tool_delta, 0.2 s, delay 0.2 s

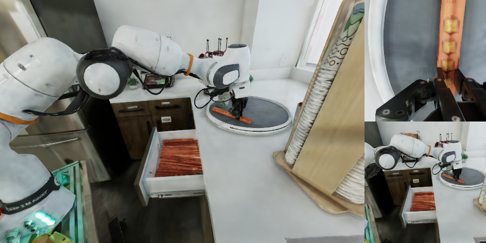R 269 356 633, 20 96 18, 74 -27 62, 20. Camera 400, -4 50 87, 100 8 0

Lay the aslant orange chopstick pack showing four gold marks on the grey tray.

R500505504498498503480
